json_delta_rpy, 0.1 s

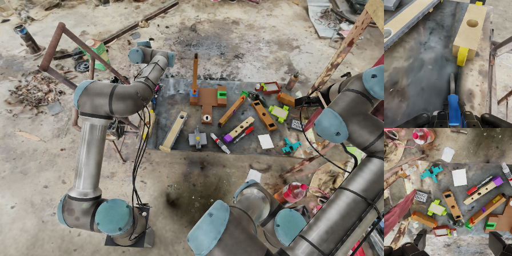R 375 -360 412, 48 0 -88, -3 100 -2, 88. L 688 300 21, -51 -13 -85, -25 97 0, 16. Camera -135 47 1015, 54 1 -84, 6 -100 2

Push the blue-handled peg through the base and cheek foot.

{"left": {"position": {"x": 3.2, "y": -4.1, "z": 7.4}, "rotation": {"roll": 0.0, "pitch": 0.0, "yaw": 3.8}, "grip": 0.00}}
